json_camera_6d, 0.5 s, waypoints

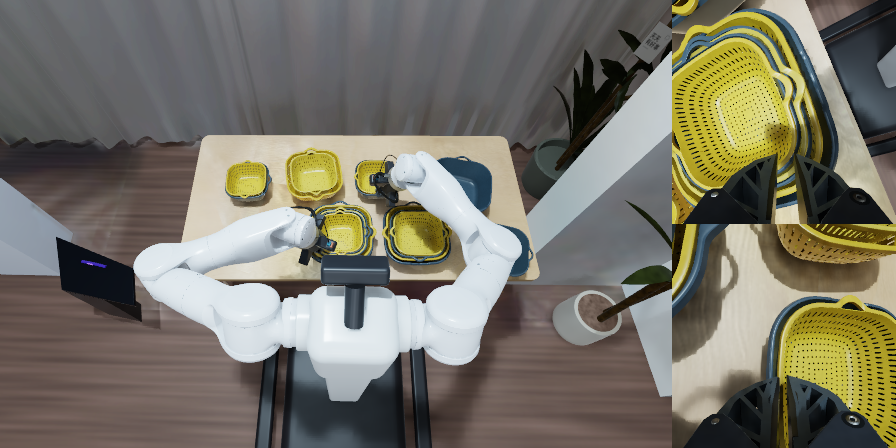R 148 -111 1372, -34 19 92, 1 -98 20, 5. L -46 66 1222, 27 24 93, -36 92 -13, 12. Camera 1240, 0 -46 -89
{"right": {"position": [0.148, -0.111, 1.372], "rotation": [-0.941, -0.076, -0.331, 0.009, -0.980, 0.200], "gripper": 0.005}, "left": {"position": [-0.046, 0.066, 1.222], "rotation": [0.894, 0.300, -0.332, -0.358, 0.924, -0.131], "gripper": 0.012}}

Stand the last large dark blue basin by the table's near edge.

{"right": {"position": [0.209, -0.107, 1.324], "rotation": [-0.954, -0.103, -0.281, 0.048, -0.979, 0.196], "gripper": 0.018}, "left": {"position": [-0.175, 0.023, 1.231], "rotation": [0.947, 0.166, -0.276, -0.217, 0.962, -0.166], "gripper": 0.011}}
